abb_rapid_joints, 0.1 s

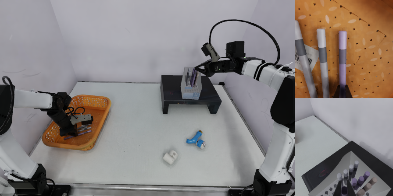R joints 6 111 99 -20 -40 -20, 525 -242 275, 58 70 -42, 76 -65 -3, 7. L joints 2 96 50 -41 9 67, 275 383 19, 6 -15 -99, -91 -42 1, 7. Camera -169 10 668, 75 1 -66, 2 -100 1
T_ROB_R: MoveAbsJ [5.7,110.9,98.6,-20.2,-39.9,-20.4], vmax, fine, tool0;
T_ROB_R: g_MoveTo 6.9;
T_ROB_L: MoveAbsJ [1.5,95.9,49.6,-40.5,9.4,66.7], vmax, fine, tool0;
T_ROB_L: g_MoveTo 6.8;

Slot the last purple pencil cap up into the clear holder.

T_ROB_R: MoveAbsJ [5.7,112.0,98.3,-19.6,-40.0,-20.4], vmax, fine, tool0;
T_ROB_R: g_MoveTo 0.0;
T_ROB_L: MoveAbsJ [1.8,95.2,50.0,-41.5,9.8,67.0], vmax, fine, tool0;
T_ROB_L: g_MoveTo 0.0;
